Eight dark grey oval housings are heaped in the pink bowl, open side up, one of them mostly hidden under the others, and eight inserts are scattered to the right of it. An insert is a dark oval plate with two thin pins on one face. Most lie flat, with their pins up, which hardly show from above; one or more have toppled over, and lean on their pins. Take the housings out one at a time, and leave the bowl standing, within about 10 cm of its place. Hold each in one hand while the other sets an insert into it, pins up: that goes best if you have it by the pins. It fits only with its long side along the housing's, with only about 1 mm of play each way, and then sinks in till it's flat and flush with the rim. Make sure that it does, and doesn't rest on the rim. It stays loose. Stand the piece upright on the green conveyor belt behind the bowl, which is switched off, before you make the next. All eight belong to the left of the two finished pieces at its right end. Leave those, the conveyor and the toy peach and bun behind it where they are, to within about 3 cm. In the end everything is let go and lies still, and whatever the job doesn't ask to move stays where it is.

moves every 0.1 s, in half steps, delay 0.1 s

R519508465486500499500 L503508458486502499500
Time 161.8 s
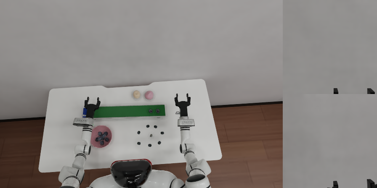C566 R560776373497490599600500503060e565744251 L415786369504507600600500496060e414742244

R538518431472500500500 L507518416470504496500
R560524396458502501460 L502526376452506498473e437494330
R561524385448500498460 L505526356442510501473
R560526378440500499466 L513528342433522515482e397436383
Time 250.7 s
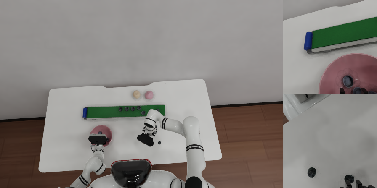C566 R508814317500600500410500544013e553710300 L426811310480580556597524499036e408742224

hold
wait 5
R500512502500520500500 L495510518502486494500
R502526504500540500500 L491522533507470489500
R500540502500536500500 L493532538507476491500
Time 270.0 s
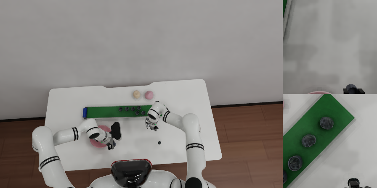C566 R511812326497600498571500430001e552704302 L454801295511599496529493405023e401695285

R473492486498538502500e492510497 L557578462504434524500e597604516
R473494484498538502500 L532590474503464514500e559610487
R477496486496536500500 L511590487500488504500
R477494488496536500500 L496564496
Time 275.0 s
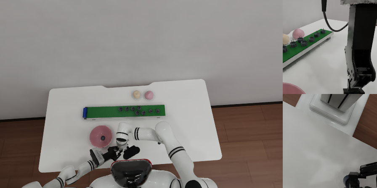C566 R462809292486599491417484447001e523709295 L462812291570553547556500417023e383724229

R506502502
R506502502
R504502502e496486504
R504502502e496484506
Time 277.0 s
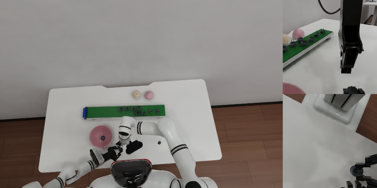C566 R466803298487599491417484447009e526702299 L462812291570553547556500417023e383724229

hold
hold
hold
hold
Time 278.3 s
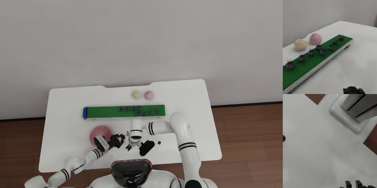C566 R484803295489599492449487415013e541699303 L467806320558554561573500431023e391731237

R543512509512416503500e536516499 L533500621500468498500
R544512507510416503500e536520497 L532502623500470498500
R542512503508416503500 L536504621502478498500
R540512507510416503500 L537504619502486498500
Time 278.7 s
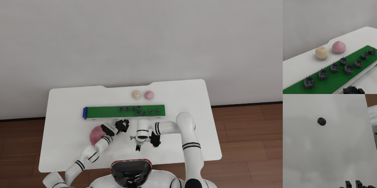C566 R492805296491599493503493400013e547700303 L472806342546553571584500445023e403738244

R540512507510416501500 L526522580
R540510507510416501500e528512496 L518538546
R538510507508414501500e533518495 L507540515
R538510503506416500500 L504522504
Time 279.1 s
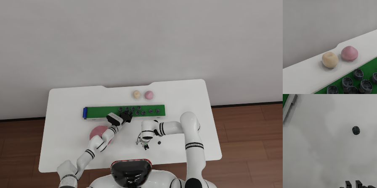C566 R500807298494600495563500422013e552700303 L475812354544553572585500448023e413740254

R536510505506416500500 L506508498500500500514
R540510507508414501500 L504504498500500500509
R540510507506414500500e533514491 L504502498500502500505
R542512507506414498500e537522489
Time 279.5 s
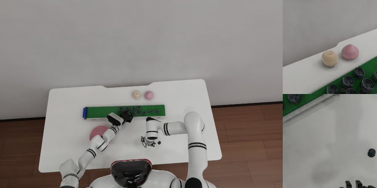C566 R508809300496600497597503477013e556700303 L475812354545553572585500447032e415740255

R542512505504418498500
R542512505504416498500
R548514508504416496500
R552514508502414496500e541514485
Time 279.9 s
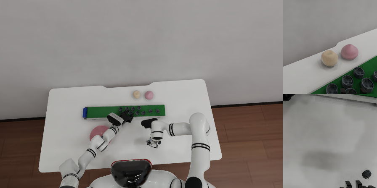C566 R516812302498600499592502539013e563701301 L475813354545553572585500447032e415740255

R551514510502434498500e550524478
R552514508500456500500
R530508504500478500500
R510502501e511508493
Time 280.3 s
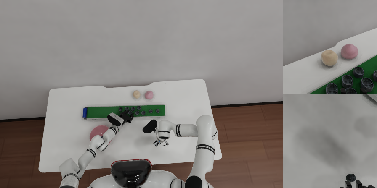C566 R525814304500600500571500570013e569702299 L475813354545553572585500447032e415740255

Re504510494
R498500496
R496502496
R496502496
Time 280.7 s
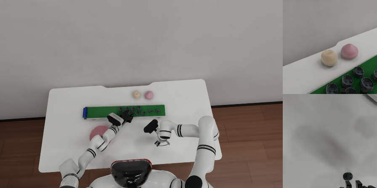C566 R526814304500600500572500570013e570703298 L475813354545553572585500447032e415740255

hold
hold
hold
L493476489
L488454479
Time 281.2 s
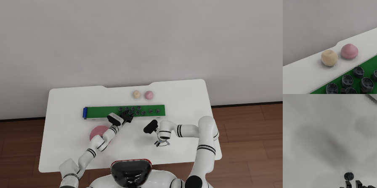C566 R525814303500600500572500570013e570703298 L475811353545553572585500447032e412740253

L463446457494496502500
L441450435488492503500
L420466419477486506500
L413480411471484508500
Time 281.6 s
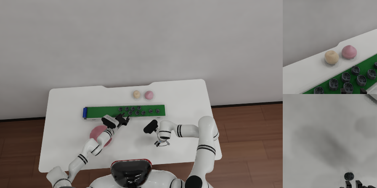C566 R525814303500600500572500570013e570703298 L465802342540560569588497452032e400737244

L409484408469482510500
L407486408469480512500
L409486410471478512500
L409488410471476514500
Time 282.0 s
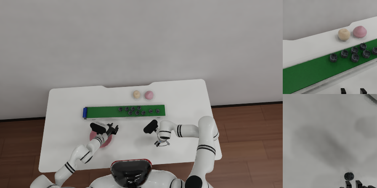C566 R525814303500600500572500570013e570703298 L444799321524579557595495468032e389730234

L412514415473478512500
L416534419475480512500
L431554432481484509500
L454556452490490505500
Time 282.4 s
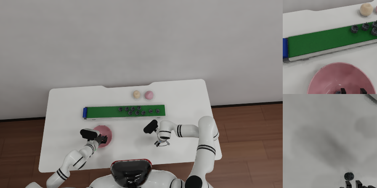C566 R525814303500600500572500570013e570703298 L431805308512587547598497480032e386727229

L476536474496496504500
L493512491
L504498502
L504498502
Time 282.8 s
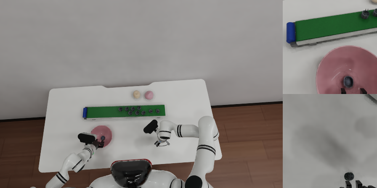C566 R525814303500600500572500570013e570704298 L427809304510588546598498482032e386727228

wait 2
R500528500500494500500 L507522519488508505500
R500556500500490500500 L511544535475516510500
R502552498 L511546541483512507500
R502534498e504550474 L508544529496504502500
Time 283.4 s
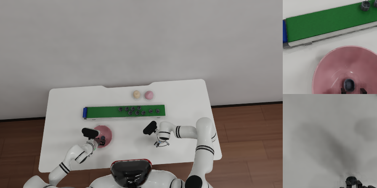C566 R525822304500600500568500574013e569709296 L429817310509593536597500475032e387728238

R500516502e512542475 L503536508
R500506496 L504522504
R500500502500502500486 L502508504500500500486
R502500500500502500486 L500504502500500500486
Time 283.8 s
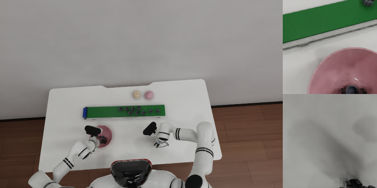C566 R525823303500600500568500573006e570714294 L429821311509593535597500475027e389730241

R502500500500502500494e505512490 L500502500500500500490
Re505512490 L500500500500500500495
L500500500500500500495
L500500500500500500495
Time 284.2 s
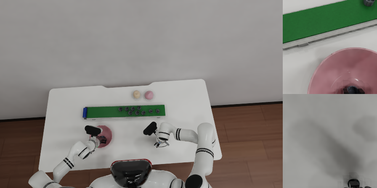C566 R525823303500600500569500572001e570715293 L429821311509593535597500475023e389730242

L500500500500500500505
hold
hold
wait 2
R498474500 L501460492
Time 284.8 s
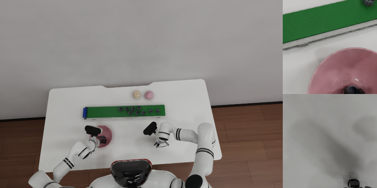C566 R525823303500600499569501572001e571713293 L429820310509593535597500475023e387728242

R496448500 L501420486500504500500
R486444505502522500500 L515394483500520502500
R475456506500544500500 L528390476498536504500
R468472501498554502500 L567426461498548502500
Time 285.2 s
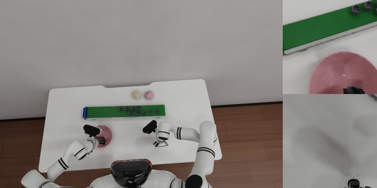C566 R523814303500600500580500560001e571712294 L434803306513594532593500462023e384723244

R464484499498560502500 L590466449500554500500
R468492497498562502500 L610500434498556498500
R470494502498562502500 L611512441500554496500
R472494502498562502500 L590550453502550496500
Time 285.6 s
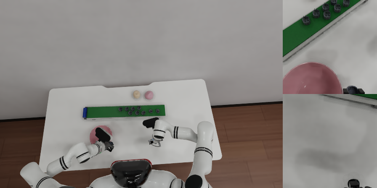C566 R516812303498600498598502518001e567714294 L453801295525594524571500430023e385722250

R472496500496562502500 L569584467504544496500
R474496500496562502500 L528598482502520498500e528538482
R476496500496562500500 L508592495
R476496498496562500500 L496564502
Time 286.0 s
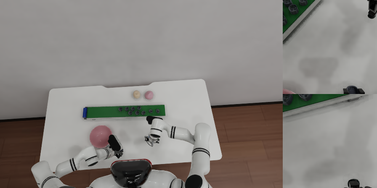C566 R511811303496600497596503472001e564718293 L461818291531593522557500418023e389727250

R474496500496562502500 L498538500
R476496500494562502500 L502514502500500500514
R478496500494562500500 L500506500500500500507
R476496498494562500500 L502498500514502481500
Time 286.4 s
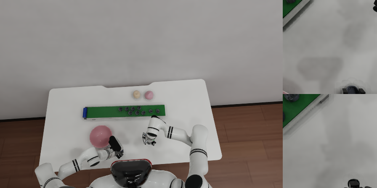C566 R506810303494600496573502432001e561721292 L461822291531593521557500418031e390728246

R476496498494562500500 L502494502525502464500
R476496498494562500500 L484502495527496458500
R476496500494562500500 L486504497528496456500
R476496498492562499500 L486506497523496466500
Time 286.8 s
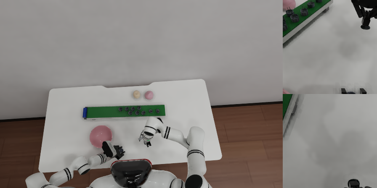C566 R500809302492600495535498406001e556724290 L464821291557573537556499417030e385726238

R476496498492562499500 L486504503518498477500
R474496498492562497500 L494500506516500479500
R474496498492562497500 L500502504516502477500
R472494500492560499500 L500504502513502483500
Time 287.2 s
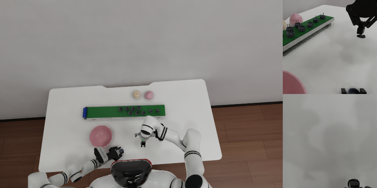C566 R495808302491599493488492401001e552727288 L462822291567558546557499418030e385726238

R472494500492560499500 L502504500509500491500e522526480
R472494500492562497500 L502500500504500494487e512516475
R470494500490562497500 L498502500502500498487
R466494499490560497500e475490508 L498496502500500500492
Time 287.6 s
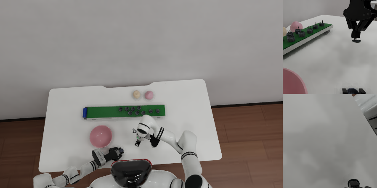C566 R489806302488599492440486421001e546728287 L462822291571553547556500417023e388729236

R464494499492560497500e477486512 L500488502500498500495
R452492500494546498500 L498464504500498500495e476480474
R442490497494534498500 L494446504500498502495e466466469
R425496486498518500500 L494450504502500502505
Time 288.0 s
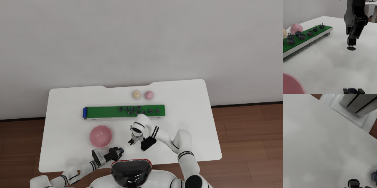C566 R480805301487599491419484443001e539726288 L463816291570553548556499417023e385727234

R424504478e439472507 L494468500
R440510475e455472510 L494486502
R461512483 L494496502
R485508491 L496500502
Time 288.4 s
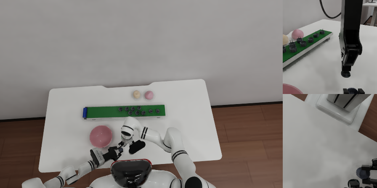C566 R468806297487599491418484445001e530723289 L463812291571553547556500417023e382723232

R494502496 L496500502
L496500502
L496500504
L496500502
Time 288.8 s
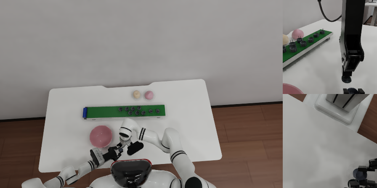C566 R467807296487599491418484445001e528723289 L462812291570553547556500417023e382723232

hold
hold
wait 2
R489504485
R478506468500504500500
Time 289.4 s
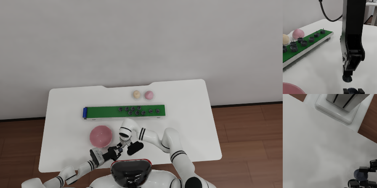C566 R466807295487599492417485446001e527722288 L462812291570553548556500417023e382723232

R473508464
R474508474e480482504
R485510489e487478513
R498510502
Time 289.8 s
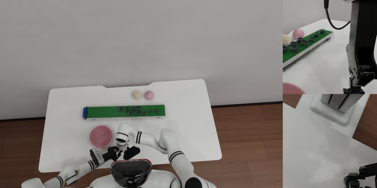C566 R462809290487599491417484446001e525722288 L462812291570553548556500417023e382723232

R504508504
R500506502
R502504502e497482514
Re499476516
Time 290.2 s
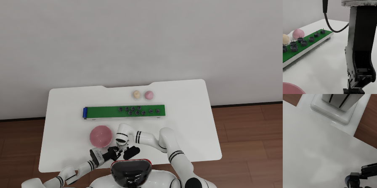C566 R462810291487599491417484447001e525720289 L462812291570553547556500417023e382723232

R504500504
R502500502
hold
R502500502e497482510
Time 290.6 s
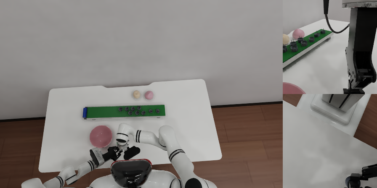C566 R463810291487599492417484446001e525717291 L462812291570553548556500417023e382723232

R502500502498500500514e497478512
R502500502500498498509
R500498502500500500506
R496494496
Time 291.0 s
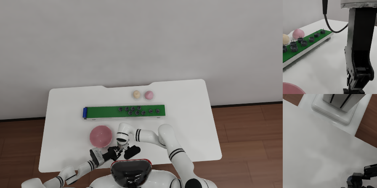C566 R463810292487599492417485446009e525715292 L462812291570553548556500417023e382723232

R496484496
R500474500e498464520
R505470510e502460524
R512474523
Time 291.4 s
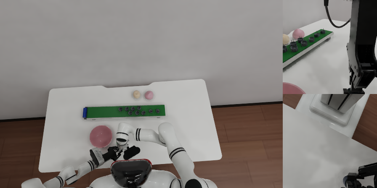C566 R463806291487599490417483446009e525713294 L462812291570553548556500417023e382723232

R512486523
R507492515
R505496512
R507496517
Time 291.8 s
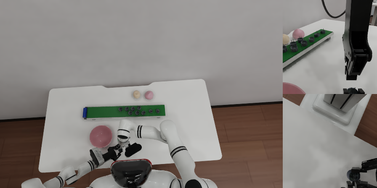C566 R465804295487599491418484445009e527710296 L462812291570553548556500417023e382723232

R507496517e499478510
R505496512e497476510
R503498510
R502500504
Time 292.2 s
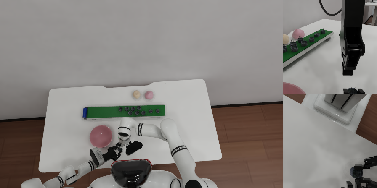C566 R466803297487599491417484446009e527708297 L462812291570553548556500417023e382723232

hold
hold
hold
hold
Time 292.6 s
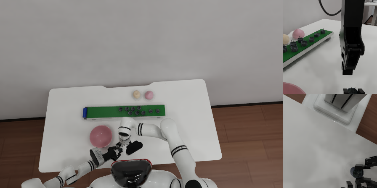C566 R466804297487599491417484446009e527707297 L462812291570553548556500417023e382723232

hold
hold
hold
R533488485 L503486538500494500500
R567476467 L504470577498488502500
